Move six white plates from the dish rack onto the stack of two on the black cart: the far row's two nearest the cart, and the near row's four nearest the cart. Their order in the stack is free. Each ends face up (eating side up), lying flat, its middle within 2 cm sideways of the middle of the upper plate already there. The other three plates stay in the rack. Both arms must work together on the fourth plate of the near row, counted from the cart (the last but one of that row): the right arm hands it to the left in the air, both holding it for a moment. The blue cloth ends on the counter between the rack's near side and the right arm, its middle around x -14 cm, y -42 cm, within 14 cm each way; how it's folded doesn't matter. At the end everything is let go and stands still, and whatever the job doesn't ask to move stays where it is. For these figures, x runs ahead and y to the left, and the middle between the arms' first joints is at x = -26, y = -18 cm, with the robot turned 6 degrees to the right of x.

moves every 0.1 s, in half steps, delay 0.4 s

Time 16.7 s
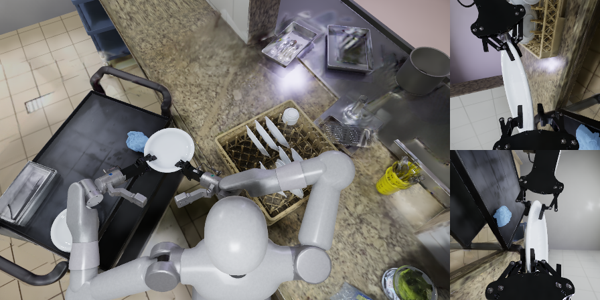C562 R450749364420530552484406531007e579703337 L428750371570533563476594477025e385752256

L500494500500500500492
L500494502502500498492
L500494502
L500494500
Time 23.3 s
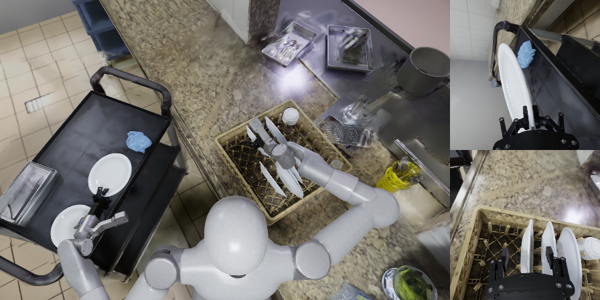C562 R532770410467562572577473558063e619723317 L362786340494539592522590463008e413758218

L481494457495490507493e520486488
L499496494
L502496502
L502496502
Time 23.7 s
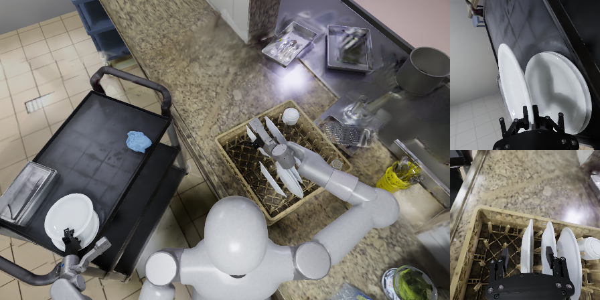C562 R532770410467562572577473558063e619723317 L339790304457546578524589460008e428750205

L502496502
hold
hold
hold
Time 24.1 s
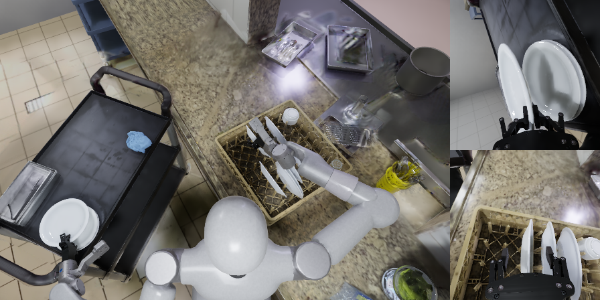C562 R532770410467562572577473558063e619723317 L339790304457546577524589460008e430749205

hold
R507508495496502498466 L498508500
R513516490491504495465 L498518498
R516518488489504495476 L500524500e507536509
R515514492491504495494 L502522502e509542511
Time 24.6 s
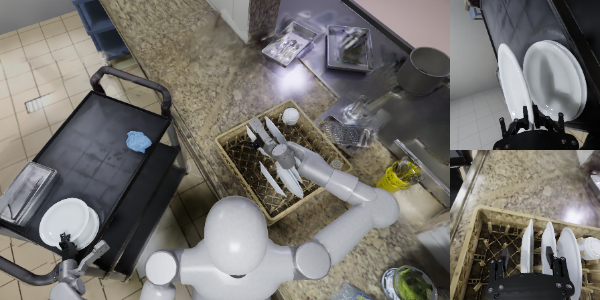C562 R532770410468562572577473558058e619723317 L340790304457546577523589460008e430750205

R515514492493506493500 L498520502
R515514490491506493500 L500522500500502500493
R513516490491504495500 L500524500
R515514494493504495500 L500522500
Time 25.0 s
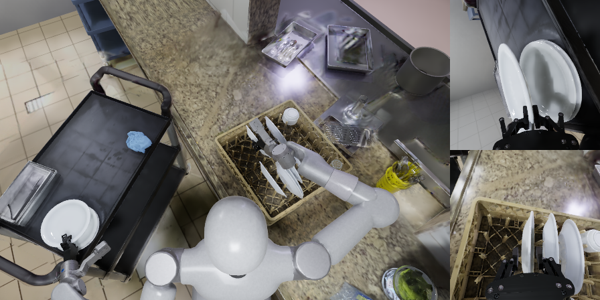C562 R534774408472568568577474558029e619723317 L339793303456546577523589460008e431753205

R513518495493504495500 L502522502
R510520499493502495500 L502522502e505520507
R505522507 L502524500e505520507
R501524510 L502524498
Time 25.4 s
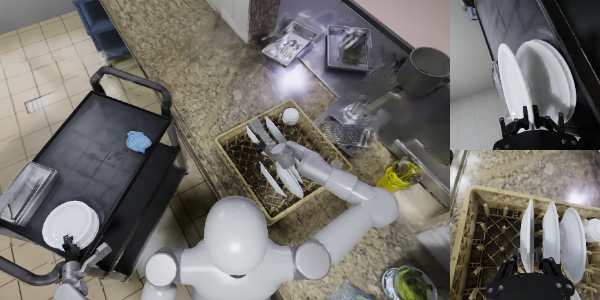C562 R538778406477573564578475557029e618723318 L339797303457547577522588459008e431756207

R497524512 L504522498
R497524512 L504522498
R497514506500500500471 L502514500500500500519
R500506500500500500471 L502506502500500500519
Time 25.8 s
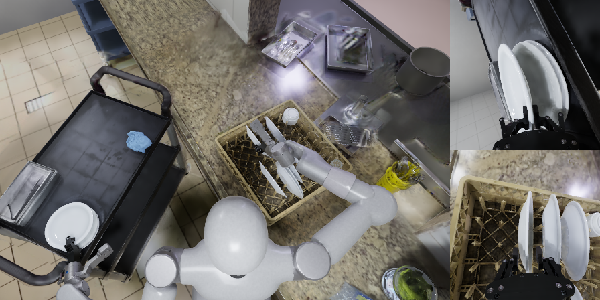C562 R539782407479575562578475557029e617723319 L339802302457547577522589459008e432759207

R500500500500500500483 L502504502500500498515
R505496505500502498490 L502504502
R505496505500502498490 L502504502
R505496505502502500490 L502504502
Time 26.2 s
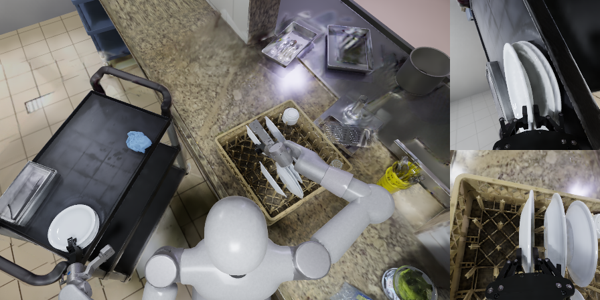C562 R538785408478576562578476558011e616724321 L339804302457546577522589459023e432760208

R506498503
R502488500502500500490 L500504502487500492500
R498478496502498502490 L500506502474500485500
R495468495503496504490 L500498504467502486500
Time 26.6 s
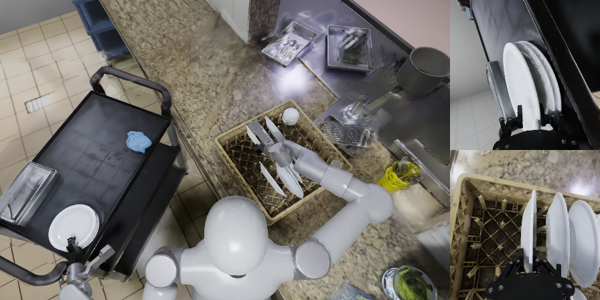C562 R538785408479576561578476557011e616724321 L340804302457546577522589459026e431759208

R491464495505496507490 L500500502467502486500
R491464495505496507491 L500498500471502486500
R489464495505496507491 L500498498473502487500e462492518
R489462495505496507492 L505494489483502492500e491514509
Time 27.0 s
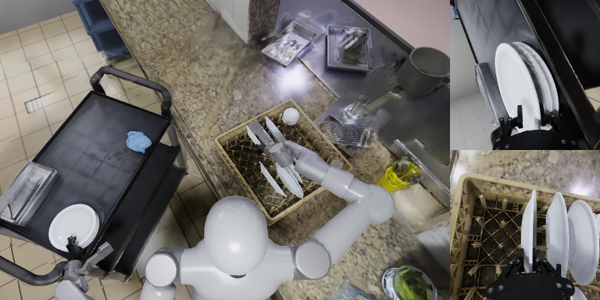C562 R538783407477576561578476558011e617724320 L340806302461561569530579447026e426755208

R489464493503494508492 L506486487
R489464493503494508493 L511488479
R487466492503496506493 L513490475
R485464490505496507493 L513488475500498500514e527516493
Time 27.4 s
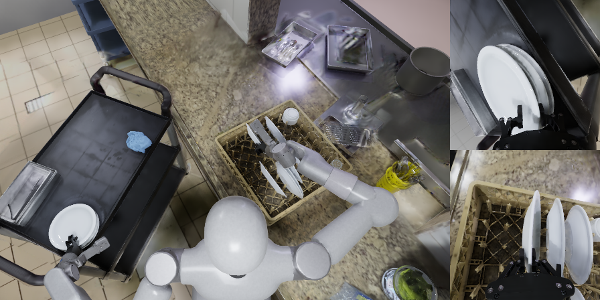C562 R536778406473573562577477560009e619723317 L340806301469576557536565433026e419751209

R485466488503494506493 L511486479500498500514e525520495
R487466490503494508493 L503480492500500502509
R487464492503494506493 L500478498
R485466492503494506493 L500476502
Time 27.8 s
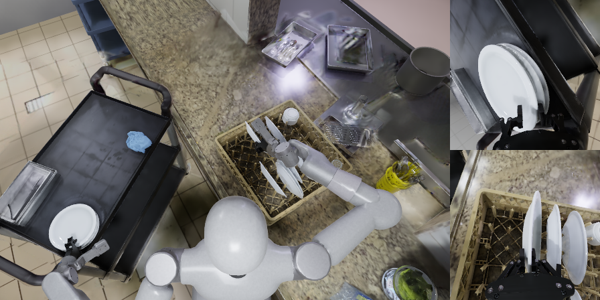C562 R535772404468571563576480562009e620722315 L343803297468576557537565434034e423752208

R485464490505494509493 L498474502e495508505
R487466490505494509493 L498474502e495512507
R487466490503494506493 L497472508
R485464490503494506493 L497474506
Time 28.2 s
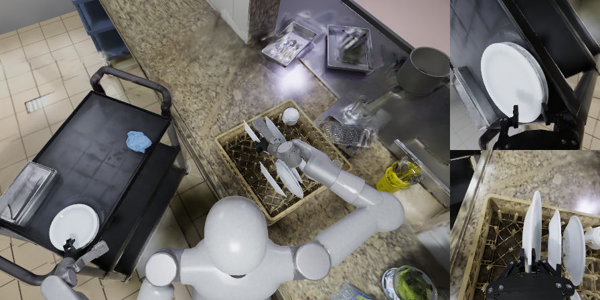C562 R533768402464569562575481564009e622721313 L343799297468575557536566434040e424754208

R485464490503494508493 L498476504
R489476493503496506493 L500488500
R492486497
R492490497
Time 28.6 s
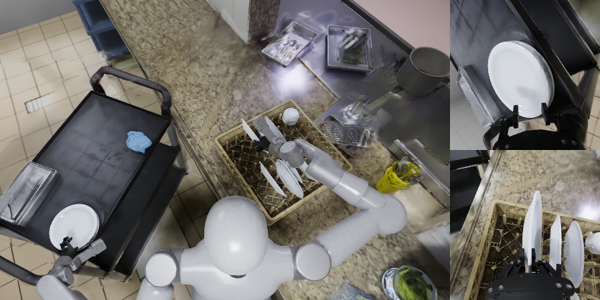C562 R532762401459567562573483566009e623721311 L342793298468575557536566434040e423754209

R492492497
R492492497
R494492499
R496494500
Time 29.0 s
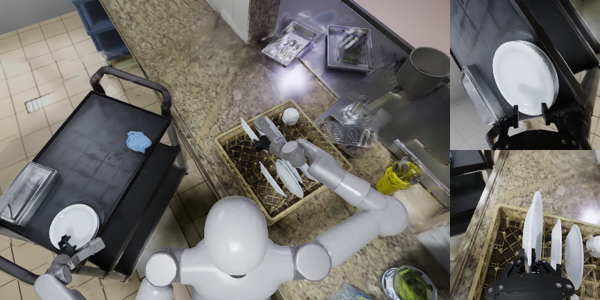C562 R531760400458565563573483567009e623721311 L342792298468575557536566434040e422753209

R498496500
hold
hold
hold
R494496499502500498493e498498504
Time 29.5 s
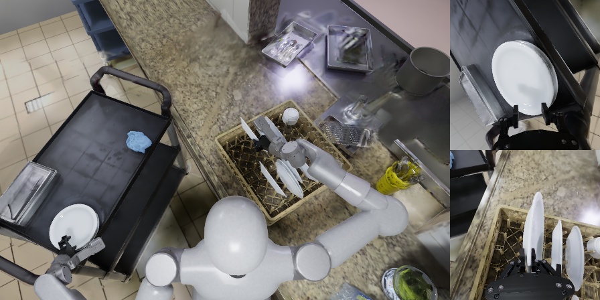C562 R531760400457565563572484567008e623721310 L342792298468576557536565433040e422753209

R480490502507494495493e491494511
R457480505515486490493e483488522
R437470504524480485493e476484531
R417462500532472482494e467478536
R400458494537466478494e461472542
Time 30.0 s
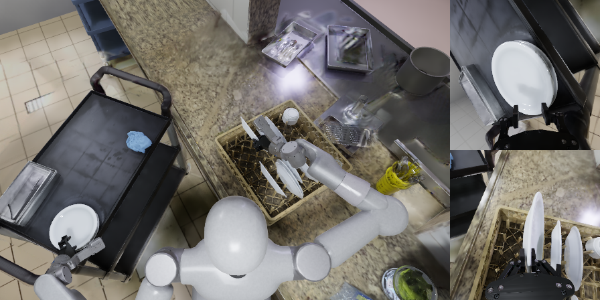C562 R529758400457564564571481567008e622720312 L342792298468576557536565433040e422753209

R387454484541462477494e452468545
R373450471545458475494e446466546
R366450458548456474494e440462543
R364454443550456474494e435460540
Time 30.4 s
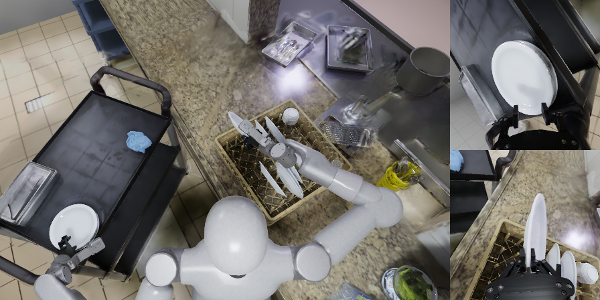C562 R515751401452555569555458572008e616716318 L342792298468576557536565433040e422753209

R365460431550454474494e433460536
R371470420548454474494e434462530
R383480417545458475494e435464524
R397488417541460477494e439466519
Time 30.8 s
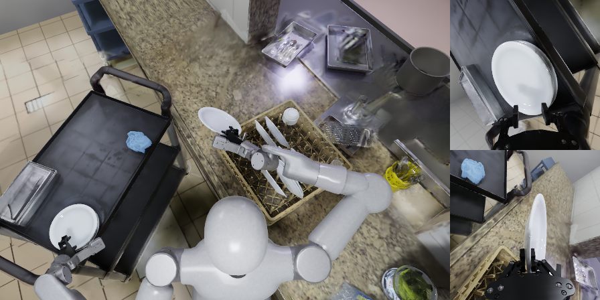C562 R489740394440540569524426563008e606709326 L342792298468576557536565433040e422753209

R413494421535466480494e446472514
R432498433530472485494e454478511
R452504450524480489494e465484506
R473506471513488492494e479490504
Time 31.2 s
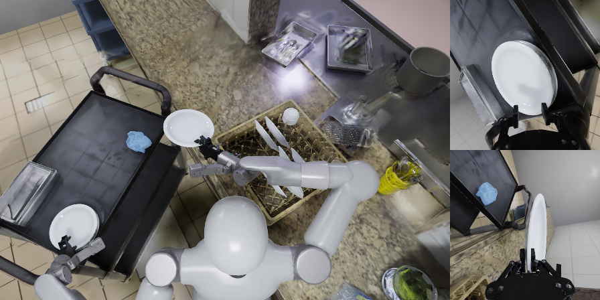C562 R465735378426531559492408538008e594702331 L342792298468576557536565433040e422753209

R489502491504496497494e492496501
hold
R501498506
R502498504
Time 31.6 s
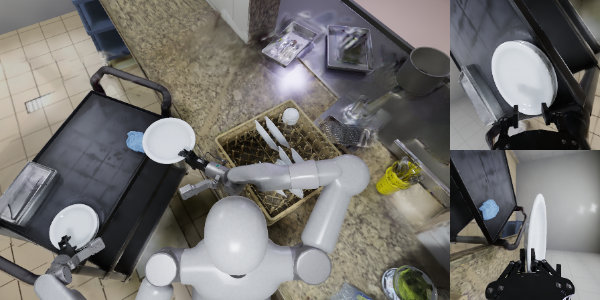C562 R454735367419528552480404521008e587699333 L342792298468576557536565433040e422753209

R502498504
R502498504
hold
hold
hold
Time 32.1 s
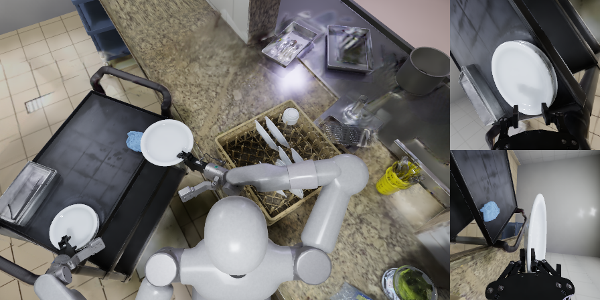C562 R454735367419528552480404520008e586698333 L342792298468576557536565433040e421753209

L504492517502504498500e491500505
L521476563510518499500e472500515
L544448622520538498500e446500530
L577420666527556497500e424498549
L608394688532568498500e409492566
L639374686534576498500e406486579
L665360669536580500500e406478591
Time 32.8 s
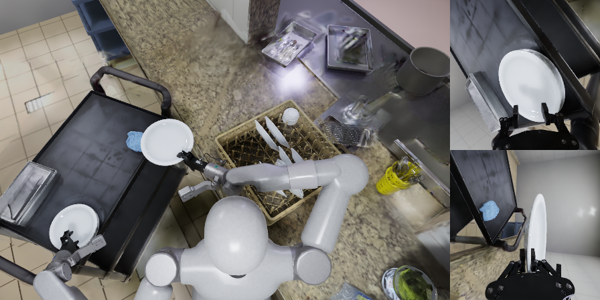C562 R454735367419528552480404520008e586698333 L347787310477572565528569434040e416753213

L682352641536582500500e414472598
L687356603534580500500e425466600
L675368567530572500500e440464596
L650390538524560499500e456464583
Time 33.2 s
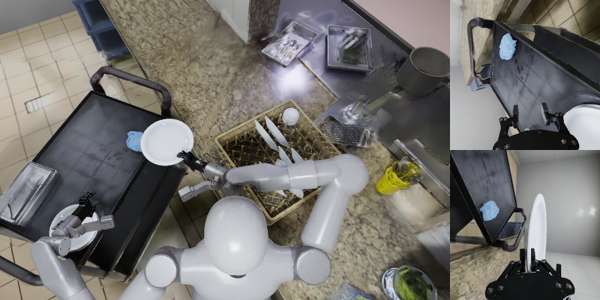C562 R454735367419528552480404520008e586698333 L375763347519554582496584446040e399750227

L615416518518546500500e470470565
L568448506512528499500e483480540
L526476503506510499500e494492517
L504490502
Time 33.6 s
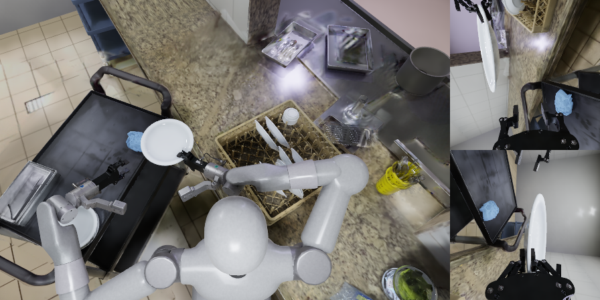C562 R454734367419528552480404520008e586698333 L412737362561537570476593472040e386744244

L500494500
L500496500
L502496500
L502496500
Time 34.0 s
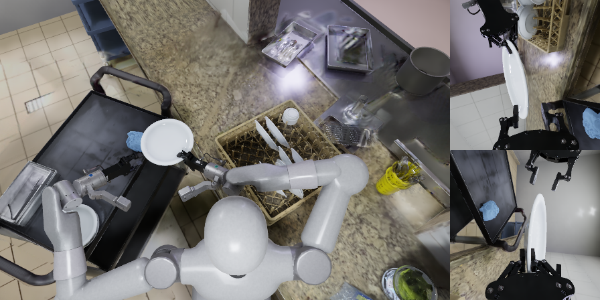C562 R454734367419528552480404520008e586698333 L420731363569533564473594480040e383741250

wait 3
L510504515500502500491
L521510529500502500491
L526514531500502500488
L525512525500500500493
L522510519
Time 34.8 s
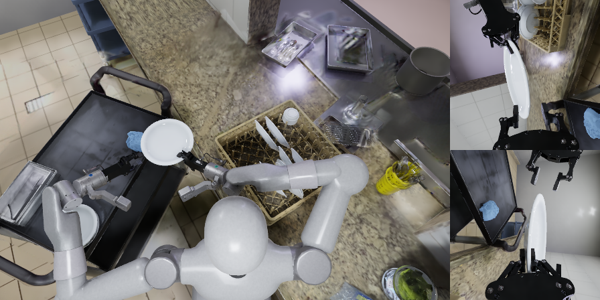C562 R454734367419528552480404520008e586698333 L421730364569533565473594481037e383740251

L513506510
L511504507
L511504509
L513506510
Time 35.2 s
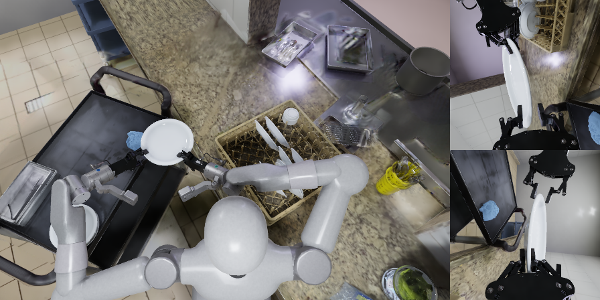C562 R454734367419528552480404520008e586698333 L425733369569532565474595481026e382739254

L513506510
L513506508
L511506507
L509504507
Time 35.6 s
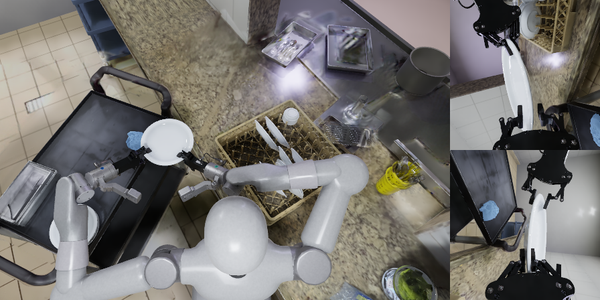C562 R454734367419528552480404520008e586698333 L427734371569532565474595481026e382738255

L506504503498502500474
L504502500498502500474
L500502500500500500486
R500504498 L502498500500500500493
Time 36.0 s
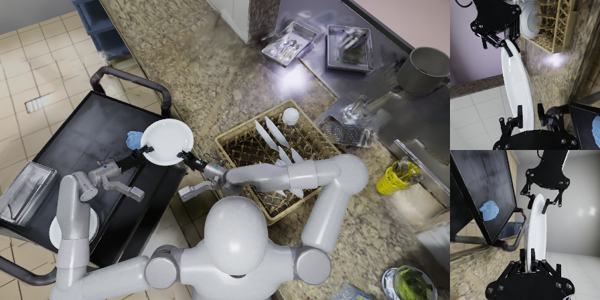C562 R454734367419528552480404520008e586698333 L429734373569532565473595481020e382738256

R500504498 L502498500500500500492
L502498500500500498492
hold
hold
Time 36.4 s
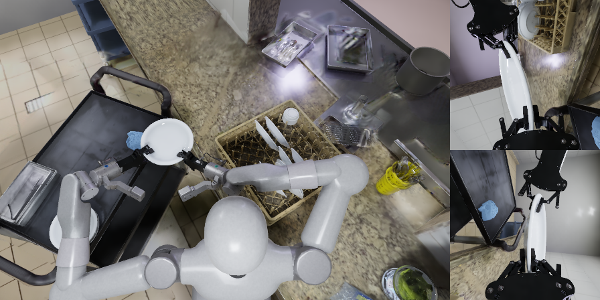C562 R454734367419528552480404520008e586698333 L429735373569533564473594481009e381737257

hold
hold
hold
R498502498500500500540
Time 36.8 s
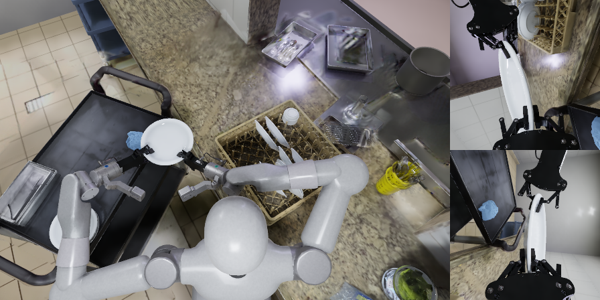C562 R454734367419528552480404520008e586698333 L429735373569533564473594480009e381737257

R498502500500500500540
R500504500500500498540
R500502500500500500529
R500500500500500500516
R500500500500500500507
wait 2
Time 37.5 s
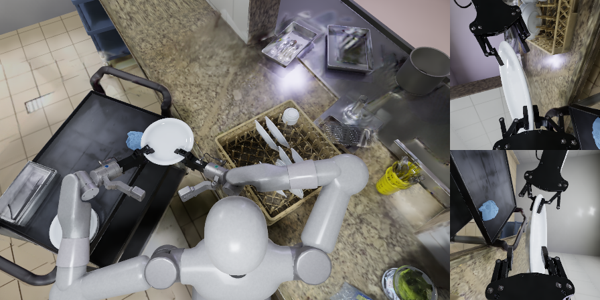C562 R454734367419528552480404520056e586698333 L430735373570532564474595481009e381737257

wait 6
R503500504498502500500e504502500
R516500514492506503500e516512500
R539502531481512508500e534526498
R561506548473518511500e553542494
R582510556464524514500e566554490
